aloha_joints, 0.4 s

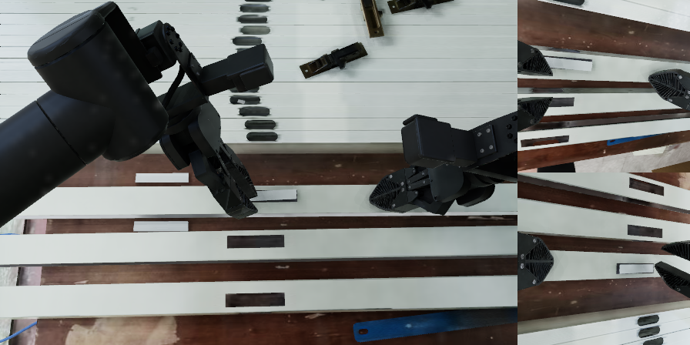R joints -28 -53 43 -116 -4 41 63, 398 -126 35, 1 51 -86, 100 1 1, 0. L joints -58 32 -68 -92 13 58 -82, 386 58 55, -41 -46 -79, -89 0 46, 27. Camera 157 43 781, 35 0 -94, -1 -100 0
[-1.018, 0.562, -1.182, -1.607, 0.230, 1.014, -1.436, 0.25, -0.494, -0.917, 0.758, -2.032, -0.067, 0.713, 1.107, 0.00]

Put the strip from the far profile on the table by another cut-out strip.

[-0.947, 0.575, -1.135, -1.826, 0.176, 1.079, -1.221, 0.26, -0.489, -0.918, 0.763, -2.030, -0.064, 0.731, 1.105, 0.00]
